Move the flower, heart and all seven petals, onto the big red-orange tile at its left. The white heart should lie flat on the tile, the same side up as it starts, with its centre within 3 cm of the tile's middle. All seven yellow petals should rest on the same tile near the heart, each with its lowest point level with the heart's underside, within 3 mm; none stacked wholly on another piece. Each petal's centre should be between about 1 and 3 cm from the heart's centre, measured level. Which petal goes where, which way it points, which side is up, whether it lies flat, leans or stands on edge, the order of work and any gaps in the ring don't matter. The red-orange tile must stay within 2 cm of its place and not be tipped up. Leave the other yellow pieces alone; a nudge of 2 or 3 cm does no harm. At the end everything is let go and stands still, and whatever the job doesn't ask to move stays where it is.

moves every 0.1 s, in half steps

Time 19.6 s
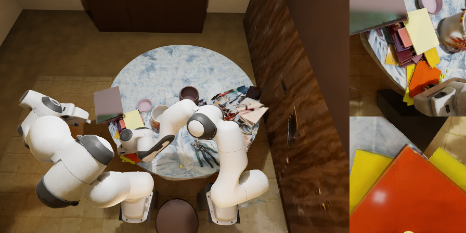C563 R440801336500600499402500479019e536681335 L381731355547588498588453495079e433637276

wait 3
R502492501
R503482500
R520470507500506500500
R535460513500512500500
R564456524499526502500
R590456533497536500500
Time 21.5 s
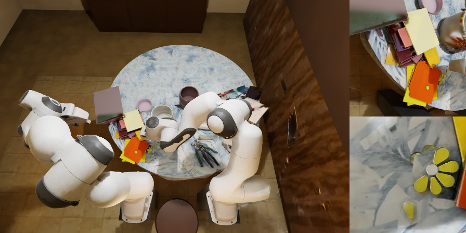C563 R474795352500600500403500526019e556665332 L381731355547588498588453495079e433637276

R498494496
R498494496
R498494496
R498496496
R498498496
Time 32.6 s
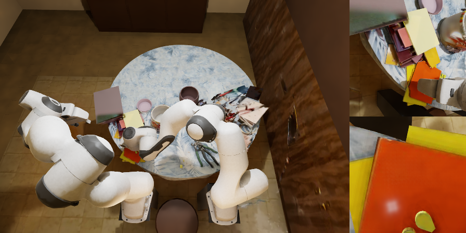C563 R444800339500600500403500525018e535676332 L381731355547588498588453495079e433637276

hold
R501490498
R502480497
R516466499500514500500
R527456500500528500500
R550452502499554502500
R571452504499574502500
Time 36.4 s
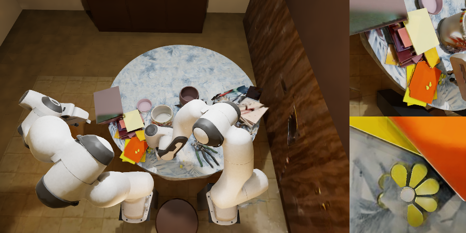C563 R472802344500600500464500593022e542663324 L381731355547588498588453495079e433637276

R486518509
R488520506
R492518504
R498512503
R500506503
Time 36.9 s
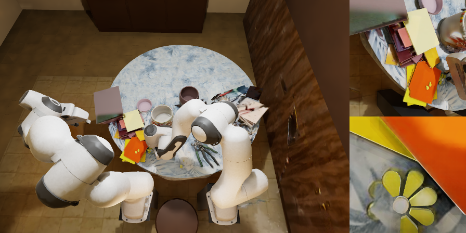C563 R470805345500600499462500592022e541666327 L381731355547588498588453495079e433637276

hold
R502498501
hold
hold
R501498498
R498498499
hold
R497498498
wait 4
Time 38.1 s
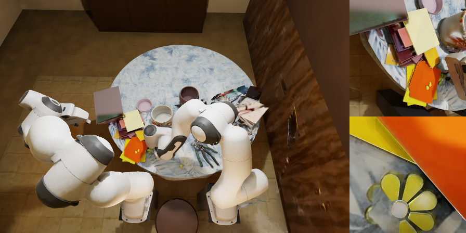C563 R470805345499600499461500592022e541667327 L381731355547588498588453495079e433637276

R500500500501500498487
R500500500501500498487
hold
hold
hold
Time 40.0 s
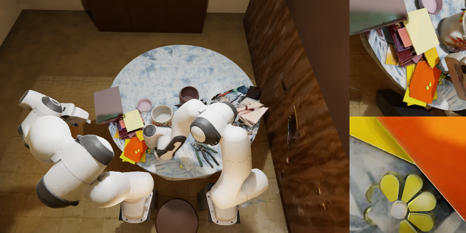C563 R470805345500600500461500592012e541666327 L381731355547588498588453495079e433637276

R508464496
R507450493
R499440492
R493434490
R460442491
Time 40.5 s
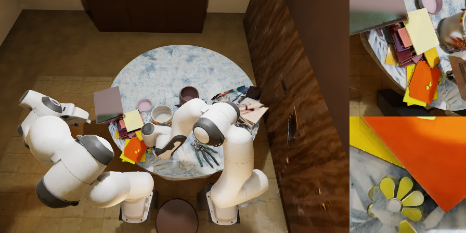C563 R468798345501600501463499593012e542663325 L381731355547588498588453495079e433637276

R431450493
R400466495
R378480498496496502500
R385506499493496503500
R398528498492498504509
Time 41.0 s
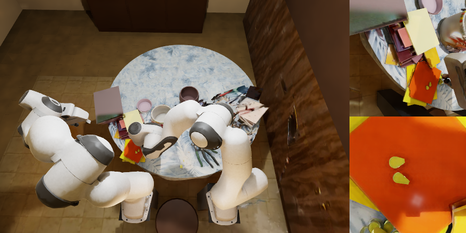C563 R452792345501600504462497592008e537664322 L381731355547588498588453495079e433637276

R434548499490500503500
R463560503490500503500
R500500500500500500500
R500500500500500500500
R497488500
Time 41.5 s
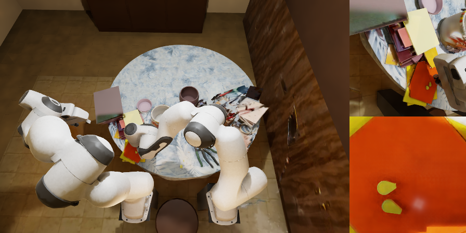C563 R447797345502600502462499592008e533669325 L381731355547588498588453495079e433637276

R497490498
R500490497
R498490499
R498490499
R514482495502514501514
R527474490499530502514
R557472482499556502507
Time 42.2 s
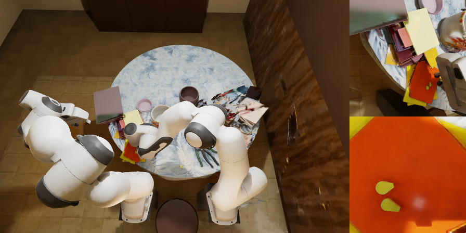C563 R448795345502600503470498595023e534667323 L381731355547588498588453495079e433637276

R581472472498576503500
R599478468498590506500
R608486467498596506500
R597496469498584506500
R583502471498570506500
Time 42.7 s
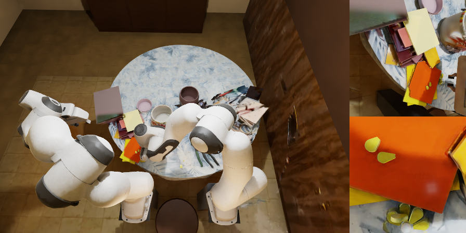C563 R463793341502600501522498598020e538659317 L381731355547588498588453495079e433637276

R552502476498544506500
R528500481498526506500
R511496485498512506500
R503496490498506506500
R501498491499504504500
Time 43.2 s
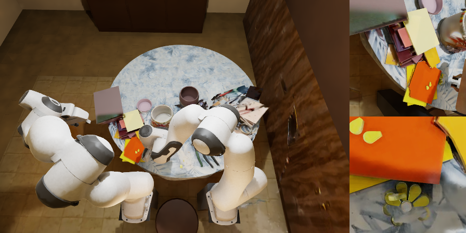C563 R467793340502600501535498594020e539657315 L381731355547588498588453495079e433637276

R503498490499504504500
R504500491
R505500494
hold
hold
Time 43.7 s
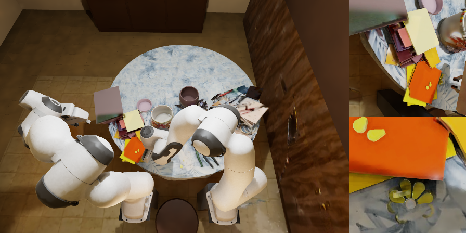C563 R468793339500600501537499593020e539656314 L381731355547588498588453495079e433637276

hold
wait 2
R483510503500490500509
R468522504497480500509
R455534507497472500505
R449546513497468500500
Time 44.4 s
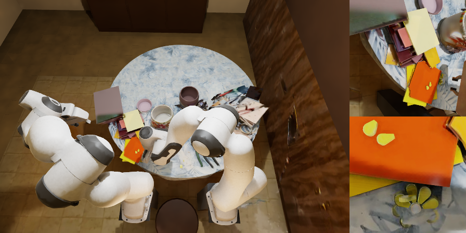C563 R466793338499600501531499595028e538657314 L381731355547588498588453495079e433637276

R458554514498474499500
R471558516497482498500
R479554515498488499500
R484546516498490499500
R485536514500490500500
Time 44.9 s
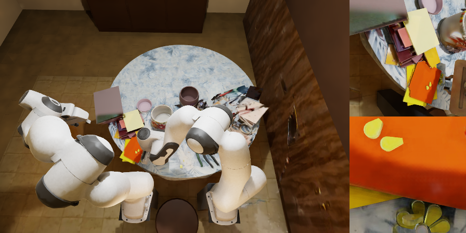C563 R463799338500600500525500597028e535661317 L381731355547588498588453495079e433637276

R485526514500492500500
R483520513499492502500
R485518511499494502500
R486518512499494502500
R487518511499492502500
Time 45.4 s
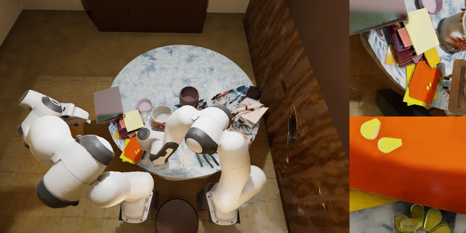C563 R462800338500600500524500597028e534663318 L381731355547588498588453495079e433637276

R489520509500494500500
R491518509
R495514506
R498508503
R500504500
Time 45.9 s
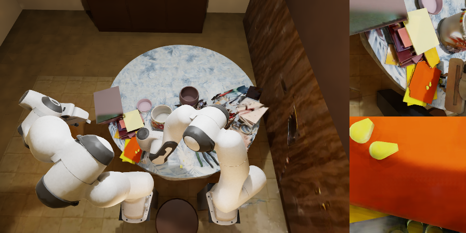C563 R461804339500600500522500598028e533666320 L381731355547588498588453495079e433637276

hold
hold
R501498498
hold
hold
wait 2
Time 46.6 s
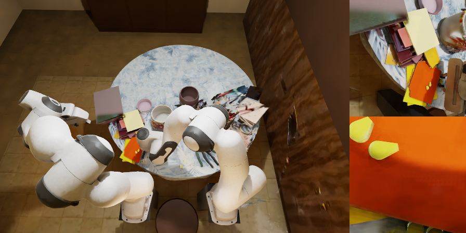C563 R461804340500600500521500598028e532666321 L381731355547588498588453495079e433637276

hold
R503498500
R503498500
R503498500
R503498500
R503498500
R503498500
R503498500
R503498500
R503498500
R503498500
R503498500
R504498498
R502498497
R502498497
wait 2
R501498498500500500485
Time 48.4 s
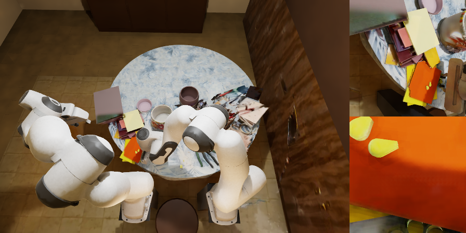C563 R461804339500600500522500598022e532666320 L381731355547588498588453495079e433637276

R500498500499500502485
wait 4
R500500500500500500507
hold
hold
R504488498
R508478496
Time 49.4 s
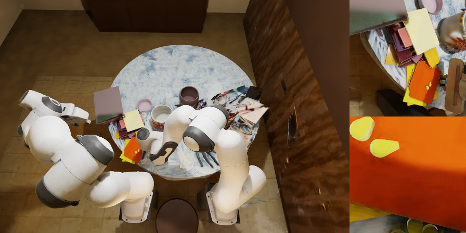C563 R461804339500600500522500598017e533665320 L381731355547588498588453495079e433637276

R508464496
R505454496
R498452496495504496500
R495452496491508491500
R480460500481522482500
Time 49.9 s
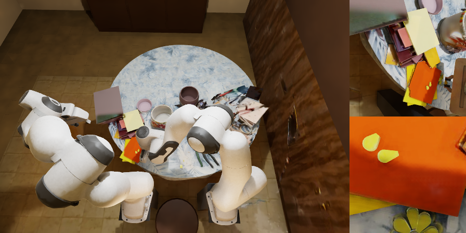C563 R461796339500600499527501596017e535661318 L381731355547588498588453495079e433637276

R468466504476532475500
R447478511470544466500
R431490517466554461500
R419508516464560457500
R412524513466562455500
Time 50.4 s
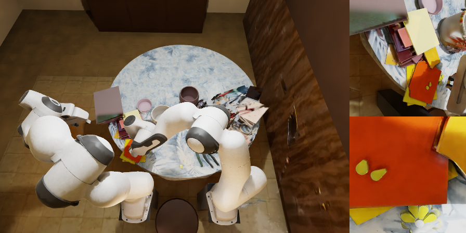C563 R456789341519596481555505583017e533664319 L381731355547588498588453495079e433637276

R419540510469554458500
R426548511475546460500
R440552508481534469500
R451550507485524477500
R464544501488514486500
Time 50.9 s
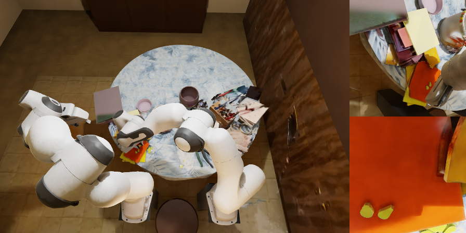C563 R448794343531589466574500567017e523678324 L381731355547588498588453495079e433637276

R473538500490508490500
R481526499492506494500
R484518498494504495500
R485512497494504495500
R486510495494502495500
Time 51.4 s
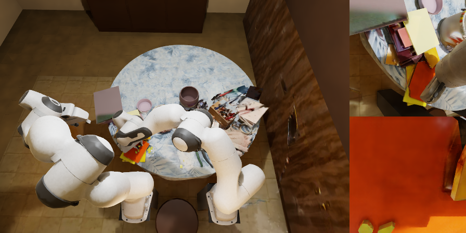C563 R446797344531588464575500566017e521682325 L381731355547588498588453495079e433637276

R486510495494502495500
R486510495494502495500
R485514497
R488516499
R493512503
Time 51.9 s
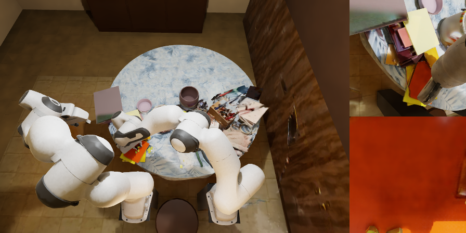C563 R445799343533586462576500565017e519685325 L381731355547588498588453495079e433637276

R498510503
R498504503
R498502503
R498498503
R498498503
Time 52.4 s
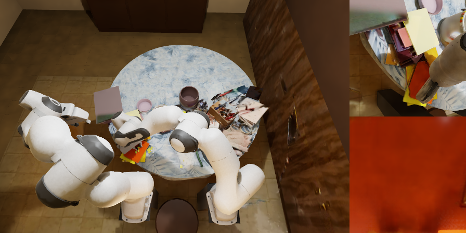C563 R445800343533586462576500565017e519686325 L381731355547588498588453495079e433637276

R498498503
R498498503
R499498502
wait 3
R502498501500500500514
R502500501500500500507
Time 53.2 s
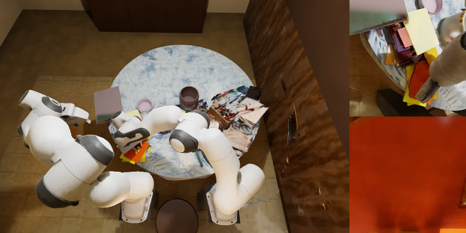C563 R445800343533586462576500565024e519686325 L381731355547588498588453495079e433637276

hold
R500498500500500500495
R500498500500500500505
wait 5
R501490498
R504480498
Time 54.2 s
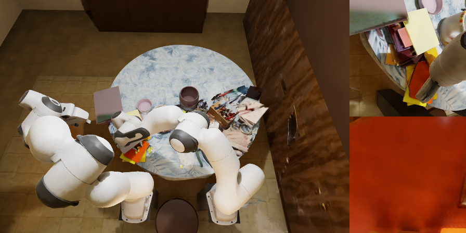C563 R445800343533586461576500565022e519686325 L381731355547588498588453495079e433637276

R519468494505492511500
R535456493510482520500
R567452486520466537500
R600454481530450551500
R626464475539440555500
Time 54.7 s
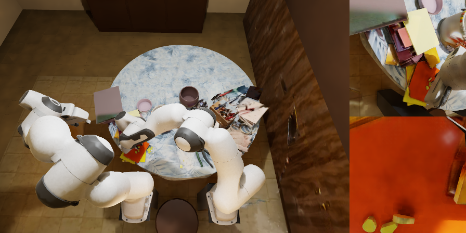C563 R447796344521594473566506575022e525675323 L381731355547588498588453495079e433637276

R647472468543434553500
R638482462540440544500
R622490457534448535500
R587490464524464522500
R557488472513476512500
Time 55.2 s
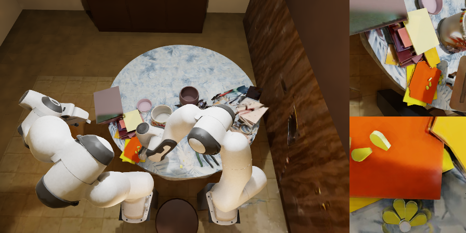C563 R465796341503600497542502591022e536660317 L381731355547588498588453495079e433637276

R533486482507484507500
R518486488505488506500
R514488491504490505500
R515492489504490505500
R517494490502492504500
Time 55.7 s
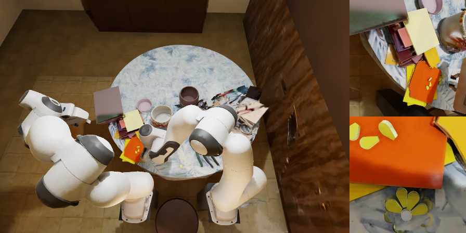C563 R466795340501600499538501593022e538658315 L381731355547588498588453495079e433637276

R515494493
R508496499
hold
hold
R496502499
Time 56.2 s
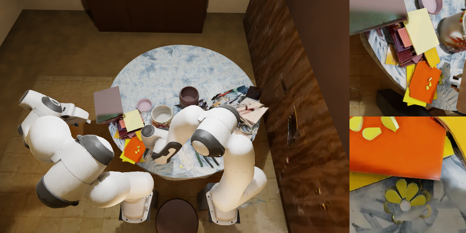C563 R468794339500600500536500593022e539656314 L381731355547588498588453495079e433637276

R494502498
R494502498
R496502499
R496502499
R497502500
R497504500
R497504500
R497504500
R497504500
R497504500
R497504500
R497504500
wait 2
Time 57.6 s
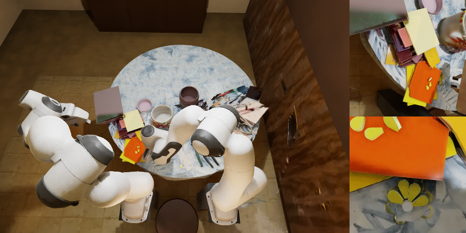C563 R468794339500600499536501593022e539656314 L381731355547588498588453495079e433637276

hold
hold
hold
hold
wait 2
R500508500501506498500
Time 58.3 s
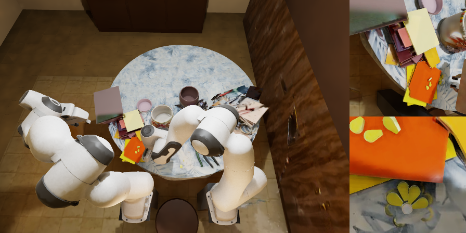C563 R468794339499600499536501593022e538657315 L381731355547588498588453495079e433637276

R498520499501512498500
R498532499501516498500
R497542498501516498500
R496544499503512500500
R494544501503508502500
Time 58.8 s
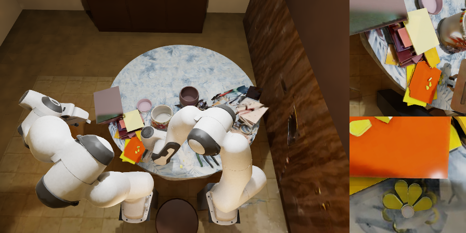C563 R468799338501600498544501590022e536660316 L381731355547588498588453495079e433637276

R493536503
R495528504
R495518504
R495508504
R495504504
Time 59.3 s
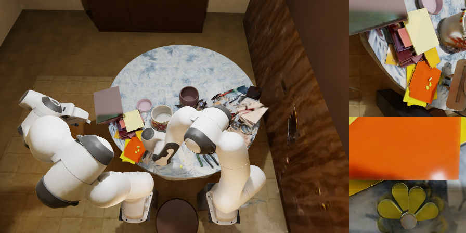C563 R468804338501600498545501589022e533663318 L381731355547588498588453495079e433637276

R496500505
R496500505
R498500503
R499502502
R499502502
